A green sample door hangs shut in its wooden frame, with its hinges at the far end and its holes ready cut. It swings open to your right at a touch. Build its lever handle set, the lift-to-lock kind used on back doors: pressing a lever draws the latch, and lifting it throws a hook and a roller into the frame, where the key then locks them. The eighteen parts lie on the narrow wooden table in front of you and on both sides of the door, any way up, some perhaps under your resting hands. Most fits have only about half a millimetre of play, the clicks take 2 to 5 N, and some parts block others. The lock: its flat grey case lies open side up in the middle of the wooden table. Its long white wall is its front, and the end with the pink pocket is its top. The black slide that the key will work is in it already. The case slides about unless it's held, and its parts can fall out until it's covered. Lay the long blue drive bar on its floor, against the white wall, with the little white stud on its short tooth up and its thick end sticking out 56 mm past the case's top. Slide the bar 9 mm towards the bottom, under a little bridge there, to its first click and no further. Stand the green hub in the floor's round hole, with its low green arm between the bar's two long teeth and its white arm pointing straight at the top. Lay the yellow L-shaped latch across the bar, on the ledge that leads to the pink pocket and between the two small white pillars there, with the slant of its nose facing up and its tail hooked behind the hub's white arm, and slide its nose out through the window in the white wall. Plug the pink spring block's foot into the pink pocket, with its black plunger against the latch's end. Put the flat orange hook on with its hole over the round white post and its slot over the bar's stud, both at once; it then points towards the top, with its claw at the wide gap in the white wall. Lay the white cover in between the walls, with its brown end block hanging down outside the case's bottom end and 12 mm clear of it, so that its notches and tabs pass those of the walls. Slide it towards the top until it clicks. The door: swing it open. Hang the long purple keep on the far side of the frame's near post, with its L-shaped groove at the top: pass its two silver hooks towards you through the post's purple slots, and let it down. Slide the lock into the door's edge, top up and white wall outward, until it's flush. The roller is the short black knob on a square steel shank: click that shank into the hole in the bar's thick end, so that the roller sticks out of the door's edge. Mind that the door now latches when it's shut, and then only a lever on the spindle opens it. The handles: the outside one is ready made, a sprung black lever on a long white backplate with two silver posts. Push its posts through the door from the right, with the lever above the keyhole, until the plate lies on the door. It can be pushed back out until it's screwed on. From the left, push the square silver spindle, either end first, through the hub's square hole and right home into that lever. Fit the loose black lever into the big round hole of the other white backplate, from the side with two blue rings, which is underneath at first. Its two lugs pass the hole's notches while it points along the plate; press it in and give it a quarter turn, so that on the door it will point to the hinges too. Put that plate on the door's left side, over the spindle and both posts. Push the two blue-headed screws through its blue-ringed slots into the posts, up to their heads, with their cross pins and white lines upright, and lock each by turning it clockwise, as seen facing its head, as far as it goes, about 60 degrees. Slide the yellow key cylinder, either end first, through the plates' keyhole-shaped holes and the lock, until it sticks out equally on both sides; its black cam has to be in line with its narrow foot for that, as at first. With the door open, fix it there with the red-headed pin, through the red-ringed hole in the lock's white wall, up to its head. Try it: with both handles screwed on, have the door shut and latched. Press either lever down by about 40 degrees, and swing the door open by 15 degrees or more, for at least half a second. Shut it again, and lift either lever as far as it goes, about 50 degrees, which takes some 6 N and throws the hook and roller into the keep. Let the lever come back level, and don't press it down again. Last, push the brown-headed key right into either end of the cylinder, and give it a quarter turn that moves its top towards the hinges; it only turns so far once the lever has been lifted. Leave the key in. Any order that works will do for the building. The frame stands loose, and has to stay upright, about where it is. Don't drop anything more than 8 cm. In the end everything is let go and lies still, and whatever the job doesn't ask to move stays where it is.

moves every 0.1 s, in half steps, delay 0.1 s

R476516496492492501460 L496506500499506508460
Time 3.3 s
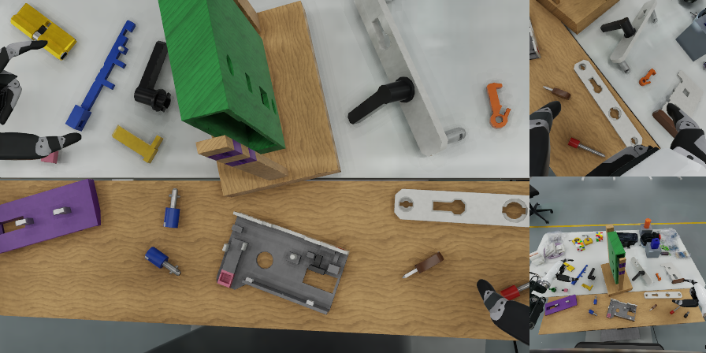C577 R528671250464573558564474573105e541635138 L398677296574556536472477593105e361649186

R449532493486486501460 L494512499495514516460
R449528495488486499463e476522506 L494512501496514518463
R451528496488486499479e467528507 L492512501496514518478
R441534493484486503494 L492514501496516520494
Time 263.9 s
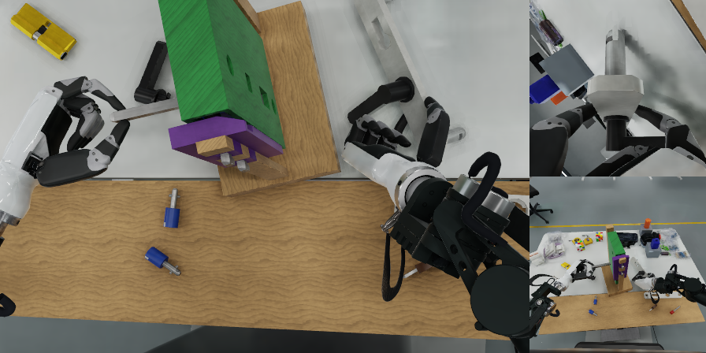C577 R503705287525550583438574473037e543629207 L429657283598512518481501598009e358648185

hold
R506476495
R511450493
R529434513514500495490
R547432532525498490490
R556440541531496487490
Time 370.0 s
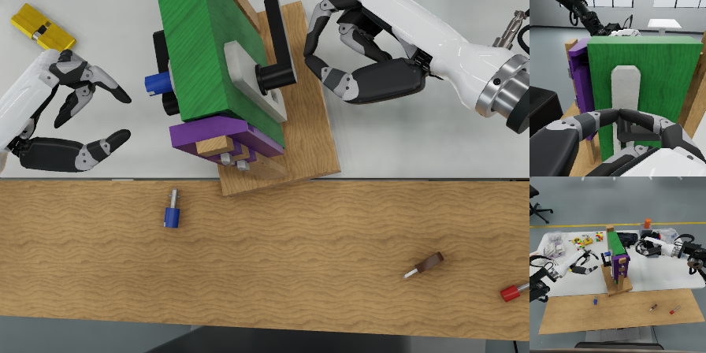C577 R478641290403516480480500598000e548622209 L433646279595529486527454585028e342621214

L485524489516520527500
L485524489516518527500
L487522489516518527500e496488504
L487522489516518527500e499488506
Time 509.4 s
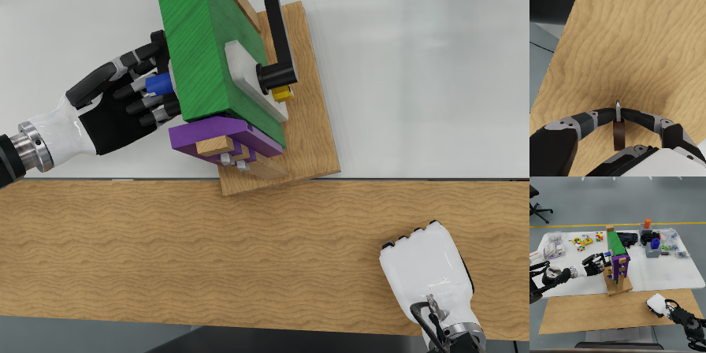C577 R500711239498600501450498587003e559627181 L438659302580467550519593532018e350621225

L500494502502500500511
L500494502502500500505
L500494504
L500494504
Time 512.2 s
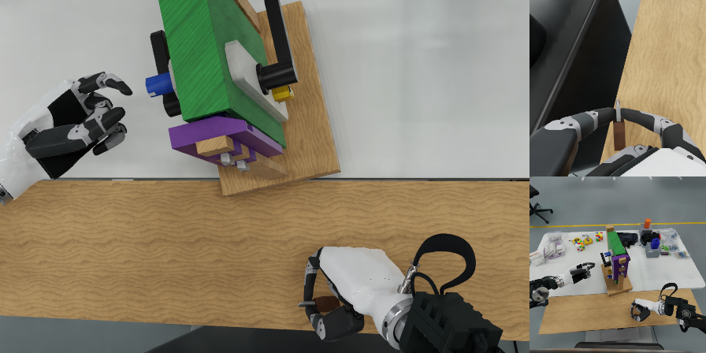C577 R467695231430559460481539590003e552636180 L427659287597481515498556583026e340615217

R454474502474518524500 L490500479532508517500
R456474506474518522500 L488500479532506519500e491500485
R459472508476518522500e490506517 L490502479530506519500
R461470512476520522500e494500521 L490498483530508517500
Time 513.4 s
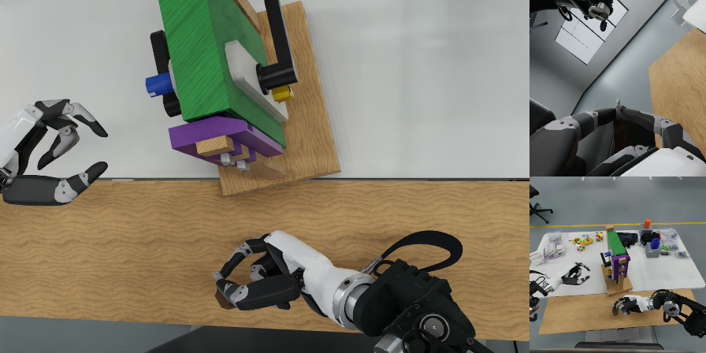C577 R447677241402500483489579560003e544640188 L423656273597523496507486599026e335610211

R474476524471520517500e494496525 L488500483530506517500
R481476536475522514500 L488500483532506519500
R481478534473522514500 L490500481532508519500
R478480528471520517500e488500519 L490500479530508519500
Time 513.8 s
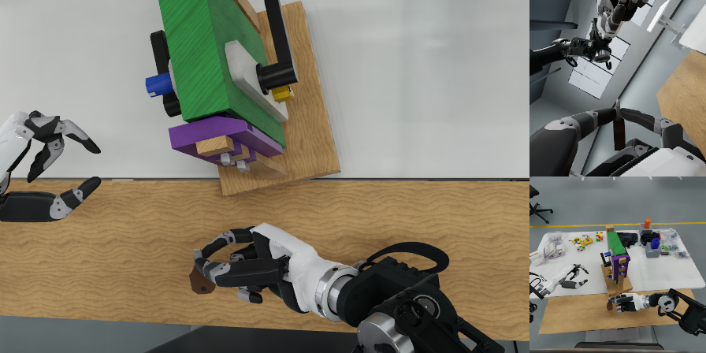C577 R442673247401486500488589544003e542641192 L421656269593537498516464592026e334610208

R478482526471520515500e490496523 L490500481530508519500e490498477
R487482535473520511500 L490500481530506519500e491502473
R483484532471520513500 L486500483532504517500
R482490528469520513500 L488500481532506519500
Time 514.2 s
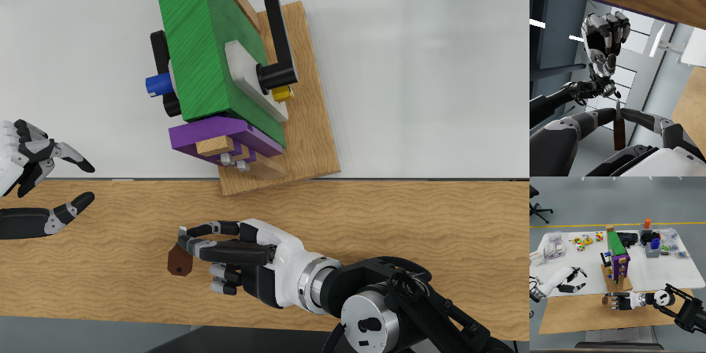C577 R439670253404479520484596525003e539641194 L420656263587550503528446579025e332608205

R482490524469520513500e488498517 L488500483530508519500
R484494522469520513500e492494523 L490498483530508519500e492498475
R491494531473518509500 L490498483532506519500e490510459
R488496527469518509500 L507516491525502514500
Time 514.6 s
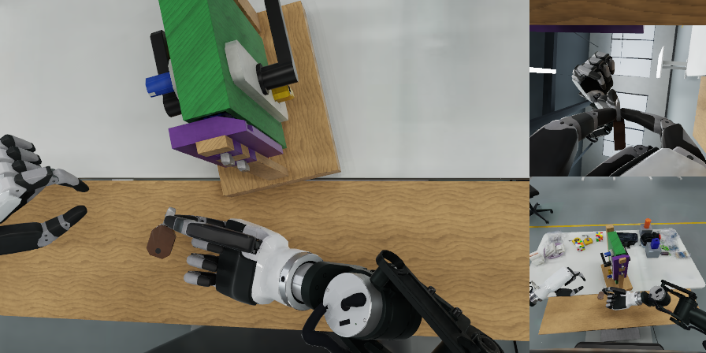C577 R437669258410478539478598505003e535642197 L418656259578561511543434562025e331608202

R486496519471516509500 L524530498517502510500
R489498509482510506500e495496514 L520520502509502505500
R489500511478512506500e497492516 L506506503e505526484
R496500522472518507500 L498502504e502522476
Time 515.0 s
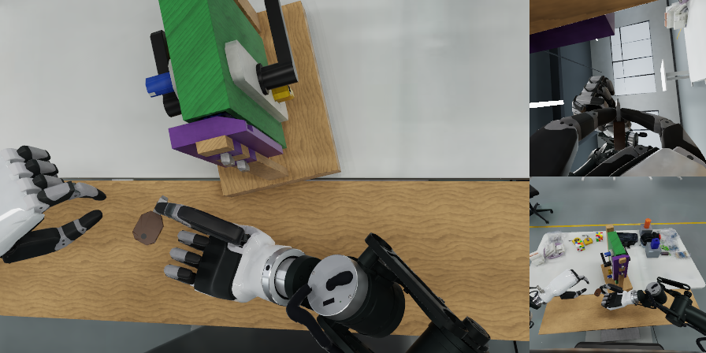C577 R435669261416483552473596488003e532643199 L422660258575564514548432555025e332613199

R488500517468518507500 L496502502
R483504510467516509500
R485504509467516509500
R491504513468516505500e506470544 Le504520478
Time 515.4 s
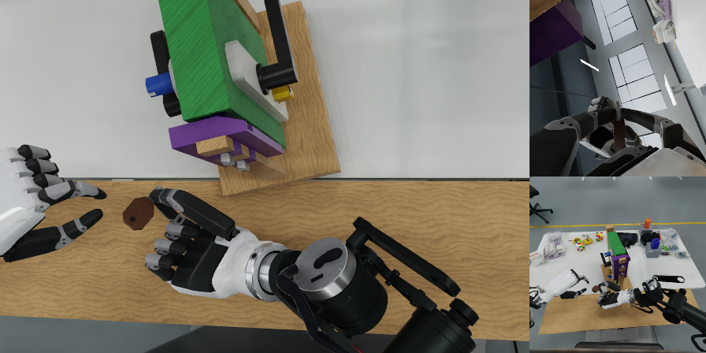C577 R432670262424493565464587468003e530642202 L422660258575564515547432556025e332616196

R497500512484508499500e509472533 Le505526471
R499498514488508501500
R495504509478512504500
R490506503478510504500e495490516
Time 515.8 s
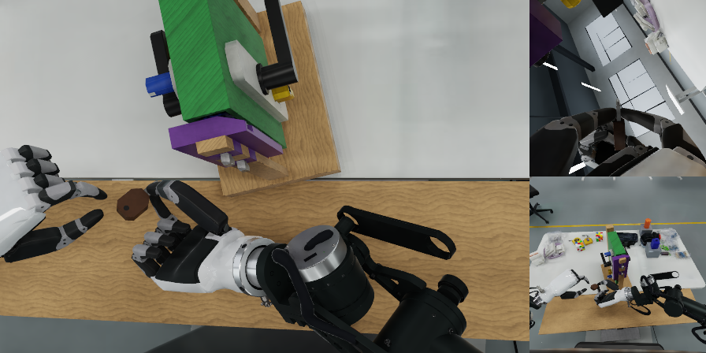C577 R431671264430503571459580457003e530638207 L422660258576564515547432556025e333619193

R490502505480508502500e496486520 Le507526469
R493500511478510504500 Le509530467
R492504505480510504500
R494502503490506501500
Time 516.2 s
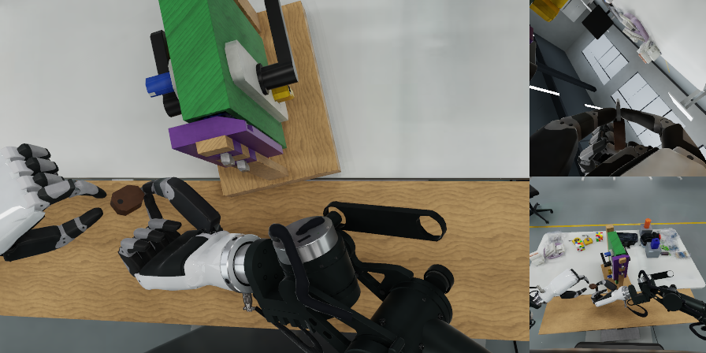C577 R429672264435513575454571447003e528637209 L422660258576564515547432556025e334621191

Re501492508
Re503492508
R503498506
R502498504
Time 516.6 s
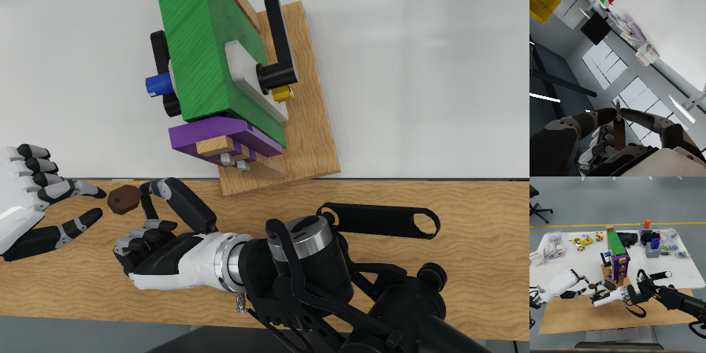C577 R429672264435514575454571447003e528637210 L422660258575564515547432556025e334621190

hold
hold
hold
hold
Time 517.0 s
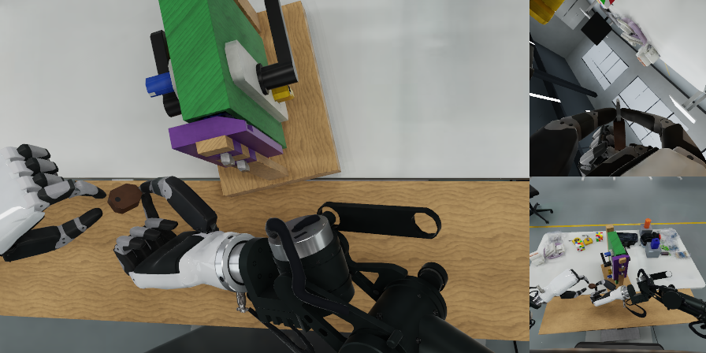C577 R429672264435514575454571447003e528636210 L422660258575564515547432556025e334622190

L508508501500498500500
L514514503502496502500
L514512503
L512508503e515528485
L510510503500498500500e516530480
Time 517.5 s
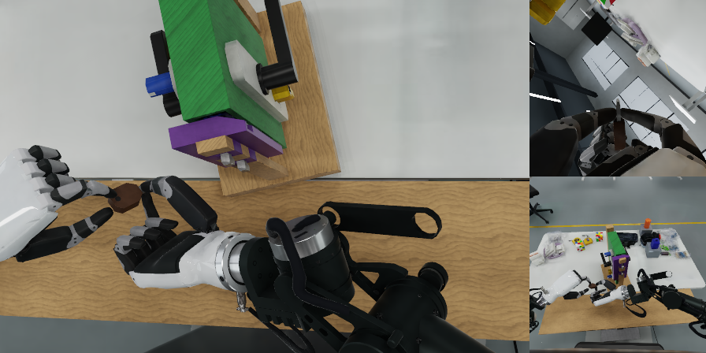C577 R429672264435514575454571447003e528636210 L425663259574565516547432556025e336625189

L508508503
L508508503500496502500
L506506503
L506502499500500498487e511518489
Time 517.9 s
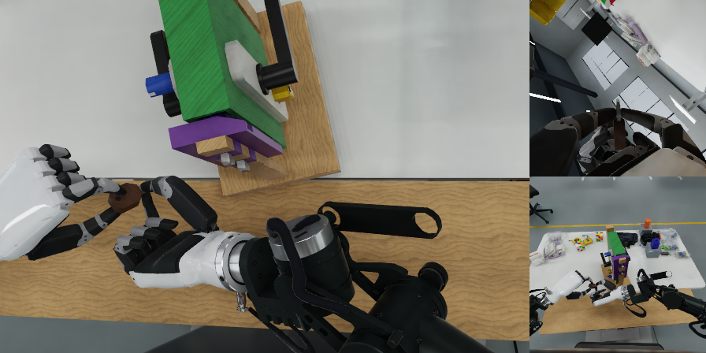C577 R429672265435514575454571447003e528636210 L426665259573565518547432557025e338629187

L504504502500500498487e513520487
L500502502500498500489
L500502502500498500493
L500502502500500500495
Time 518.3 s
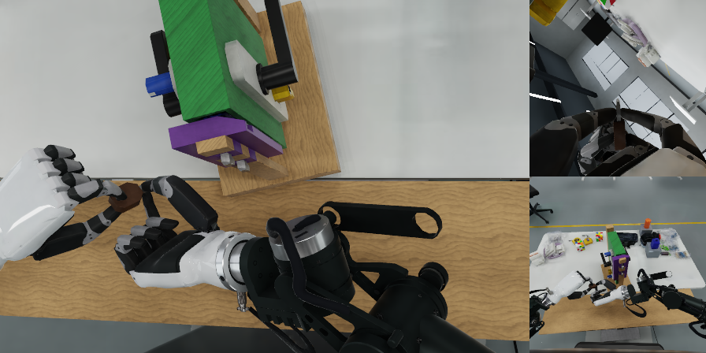C577 R429672265435514575454571447003e528636210 L427665259574565518546431556010e340631186

L498502500500500500495
L498500500500500500495
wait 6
R500500500500500500524
R500500500500500500524e507486511
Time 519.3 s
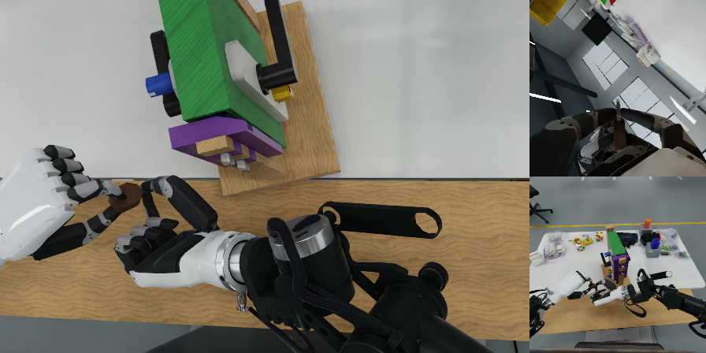C577 R429672265435514575454571447006e528636211 L427665259574565518546431556010e340631186

R500502500500500500513e507486511
R505500508502500498505
R502504502
R502504498
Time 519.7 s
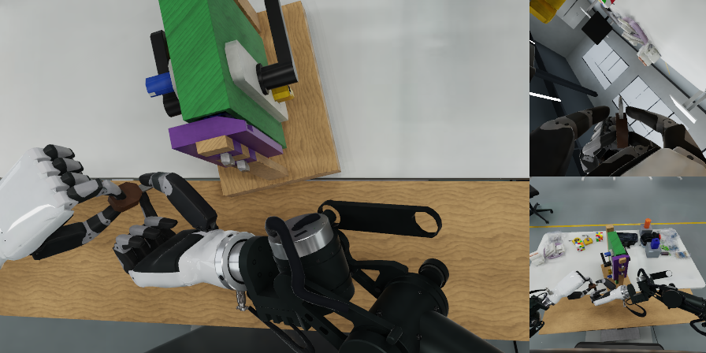C577 R429672265435513575454571447016e529635212 L426665259574565518546432556010e340631186

hold
hold
hold
hold
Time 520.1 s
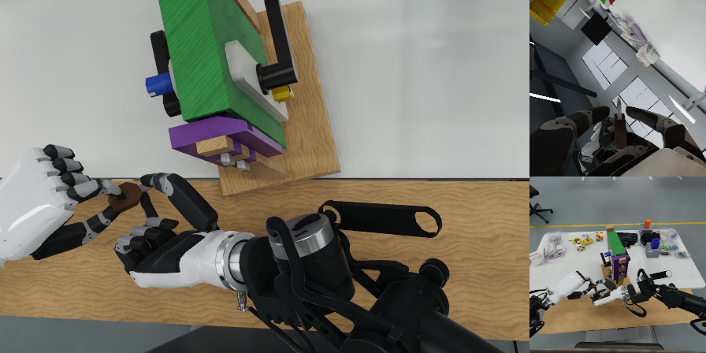C577 R429672265435514575454571447016e529635212 L427665259574565518546431556010e340631186

hold
R502500498
R504500496
R507500489
R511500485e525476512
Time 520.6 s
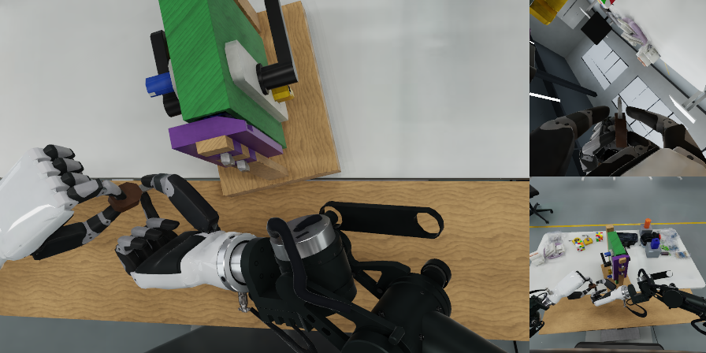C577 R430671264435514575454571447016e531633212 L427665259574565518546431556010e340631186

R531498469e547468504
R553484469 Le507510489
R542494474 Le509510489
R549498482 L501504506491498493495
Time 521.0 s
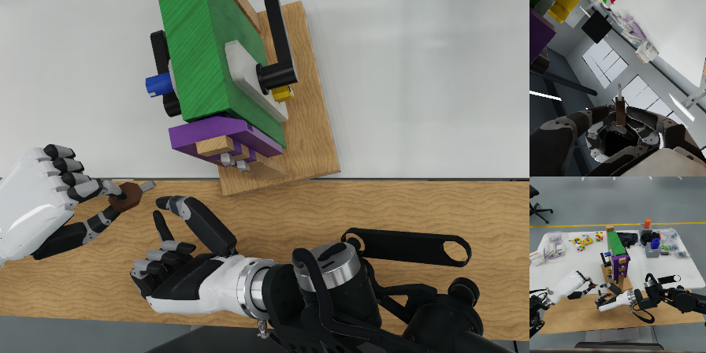C577 R436670257435514574454571447016e540629210 L427665259574565518546431556010e341632185

R563492482e559454491 L501506510485498485495
R577492485e567442488 L499508512482496484495
R553488503 L499506508489498491495
R550494497 L501504508491498489495
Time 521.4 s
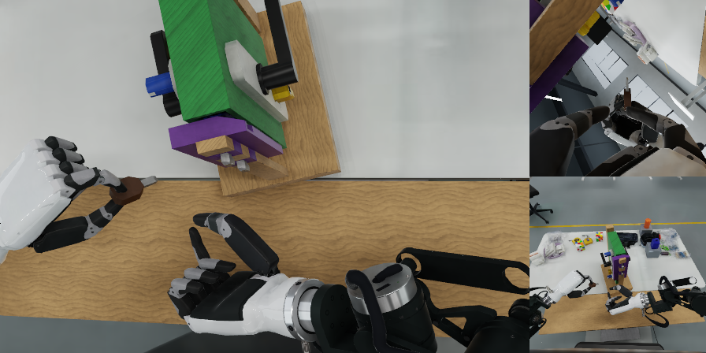C577 R447669254435514575454571447017e550622207 L426666262580559514538433564010e342635186

R559490489 L501504510486498483495
R575492487e552446473 L501508512482498484495
R552496493e533454489 L501504508489498489495
R552488501 L501504508489498489495
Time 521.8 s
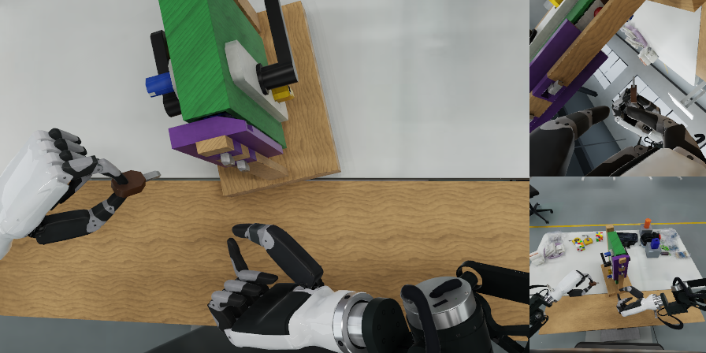C577 R458667251435514575454571446017e557615202 L426666264585551510530436571010e345637187

R561486490 L501504510484498483495
R577492487 L501506512484498481495
R551498491 L501504508491498489495e503502510
R551498491 L501504508489498489495e501500512
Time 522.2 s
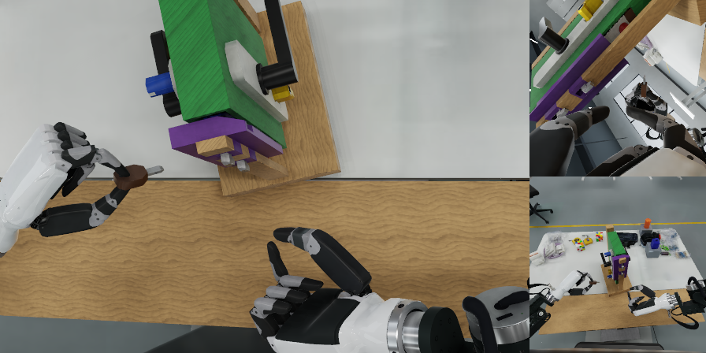C577 R469664250435513575454571447017e563607197 L426667266590542507522441578010e347639188

R561492484e524454472 L501504510485498485495
R577494487e525446466 L501504510484498481495
R550488501 L503502506491498489495
R522498504 L501504510487498485495
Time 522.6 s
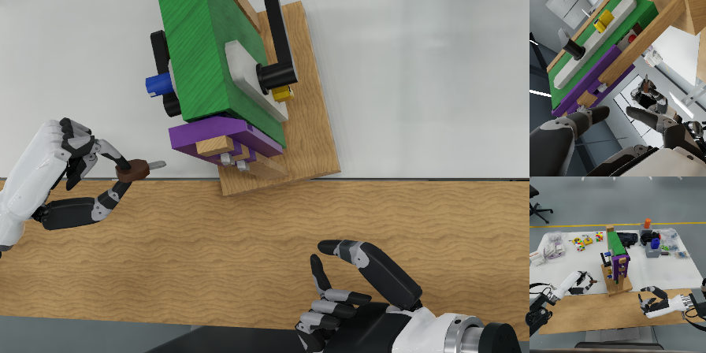C577 R480663247435514574454571446017e567601192 L426668268594534505515447583010e348640190

R504500502 L501504516478496474495
L500506520473494470495
L502506520473496470495
L502506520475496472495
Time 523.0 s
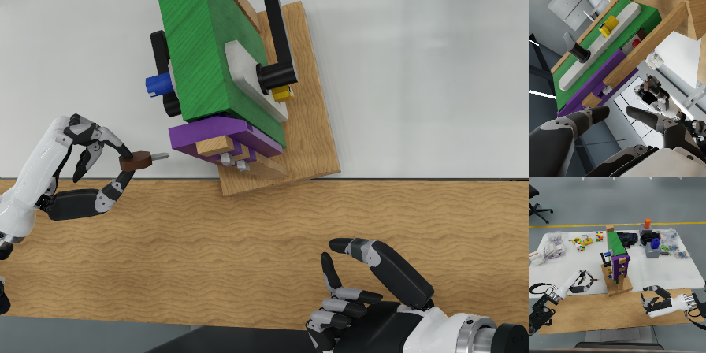C577 R481663247435514575454571447017e567600191 L426669272599516503503462592010e352643191

L502504520475494472495
Re499488508 L500504518475494470495
Re499488508 L500504518475496470495
R501492508 L502504518475496470495
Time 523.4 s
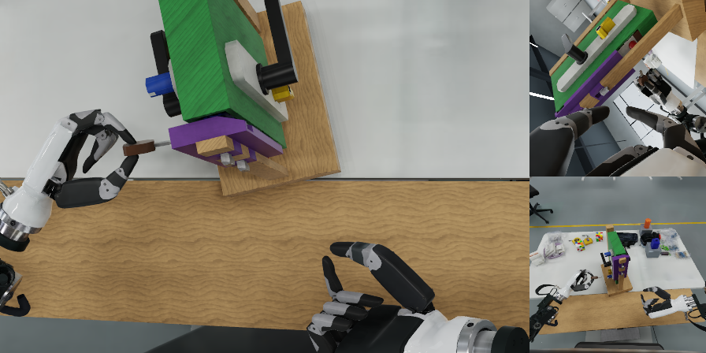C577 R481662247435514575454571447017e567599192 L426671277600497506494481598010e357647193

L502504520475494470495
R502504496 L502506520473494470495
R500504496 L502504520473494470495e539520492
L509502513484496481495e535518493
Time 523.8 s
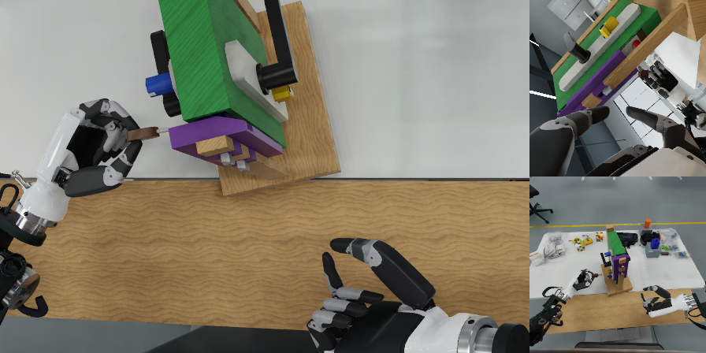C577 R481663247435514575454571447017e567598192 L426672281597478512489502599010e362649194

L513500507495496490495
L512498503497498494495
L510498503
L510496503
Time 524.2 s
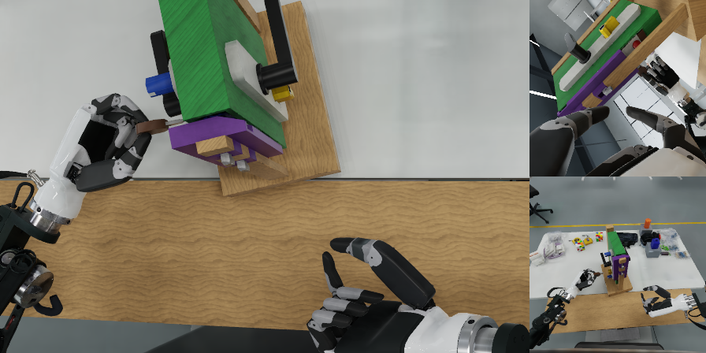C577 R481663247435514575454571447017e567598192 L428673282596475514487506599010e366651193

L510498503500500496495
Re499490508 L510498503497500494495
Re499490508 L510498503
R499492506 L506498499
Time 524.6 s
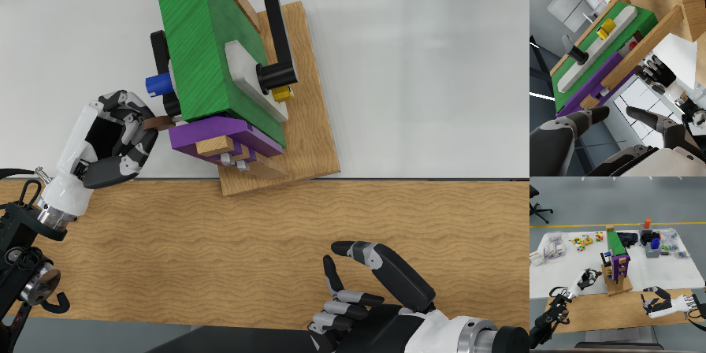C577 R481663247435514575454571447017e567598193 L430673283595474514487507599010e368652194

hold
R502504496
R502504498
hold
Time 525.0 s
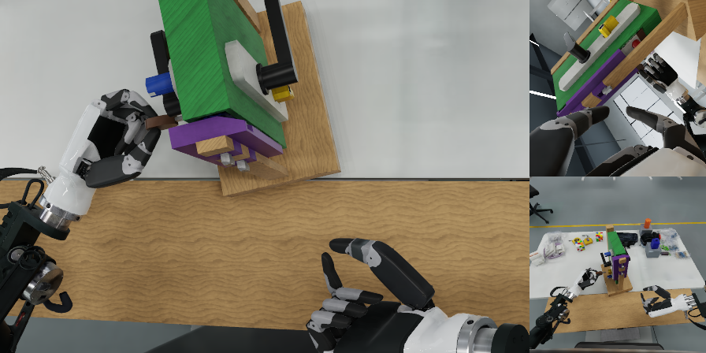C577 R481663247435514575454571446017e567597193 L431673283595473514487507599010e368652194

hold
hold
hold
hold
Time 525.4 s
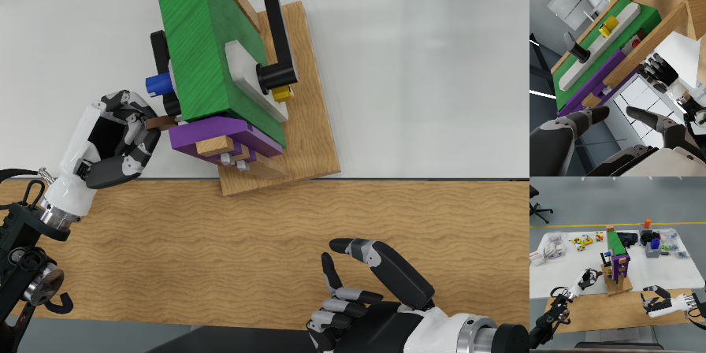C577 R481663247435514575454571447017e567597193 L431673283595473514487507599010e369652194

hold
L504500502500498498495
L508498503
L510500503500498496495
L510500503500498496495
L506500501
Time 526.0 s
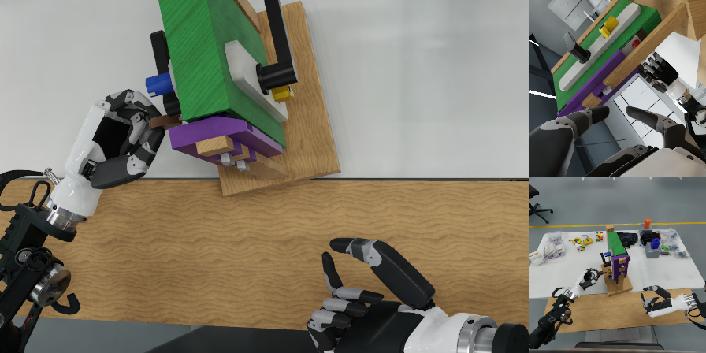C577 R481663247435514575454571447017e567597193 L432673283594470516486508599010e370653194

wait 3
L502500502
L502500504500498498495
L504500504
L504500502
